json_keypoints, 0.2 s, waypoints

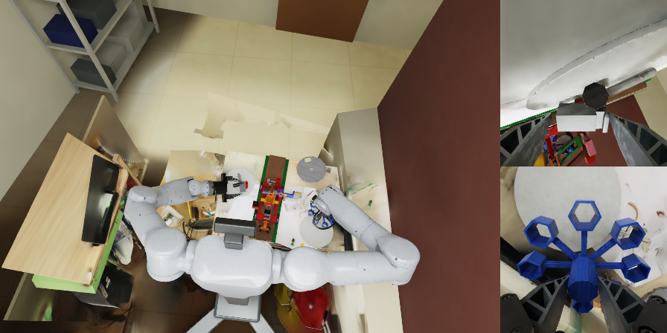R 332 -363 105, 20 -17 -97, 64 77 0, 27. L 439 36 32, 28 -87 -40, 93 15 34, 59. Camera -155 -47 1355, 48 3 -88, 10 -99 2
{"right": {"points": [308.8, -342.9, 220.6, 317.5, -380.8, 104.7, 347.3, -344.8, 104.6]}, "left": {"points": [404.8, 140.5, 80.2, 475.7, 41.8, 45.8, 401.9, 30.0, 19.0]}}

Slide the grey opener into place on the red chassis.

{"right": {"points": [294.7, -339.3, 211.7, 311.7, -366.6, 95.6, 324.4, -351.2, 95.6]}, "left": {"points": [405.9, 140.0, 80.3, 476.7, 41.4, 45.8, 404.0, 29.6, 19.3]}}
